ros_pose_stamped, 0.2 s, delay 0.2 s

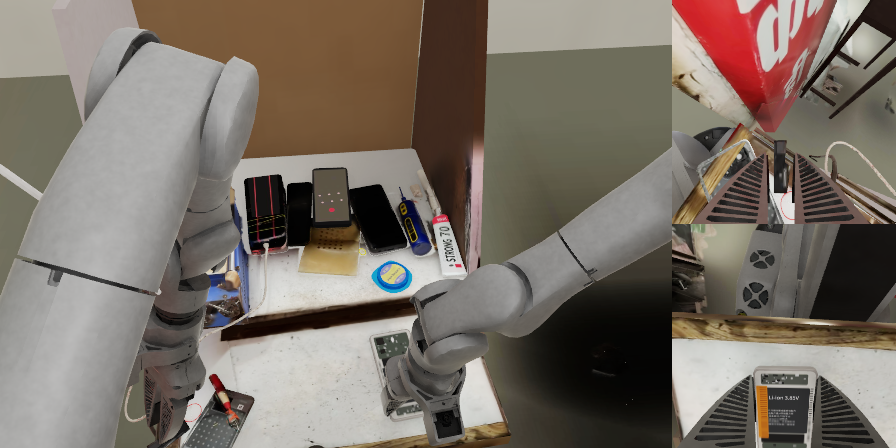R 373 -74 21, 22 3 -98, -14 99 0, 69. L 346 313 51, -20 27 -94, 80 60 0, 27. Camera -64 49 906, 69 -2 -73, -5 -100 -2
right_pose: {position: {x: 0.3727, y: -0.0740, z: 0.0210}, orientation: {x: -0.071, y: 0.991, z: 0.006, w: 0.110}}
right_gripper: {position: 0.0689}
left_pose: {position: {x: 0.3461, y: 0.3127, z: 0.0508}, orientation: {x: -0.438, y: -0.883, z: -0.079, w: 0.153}}
left_gripper: {position: 0.0272}

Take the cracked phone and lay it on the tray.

right_pose: {position: {x: 0.3726, y: -0.0740, z: 0.0210}, orientation: {x: -0.070, y: 0.991, z: 0.006, w: 0.111}}
right_gripper: {position: 0.0622}
left_pose: {position: {x: 0.3436, y: 0.3133, z: 0.0506}, orientation: {x: -0.435, y: -0.883, z: -0.079, w: 0.156}}
left_gripper: {position: 0.0269}
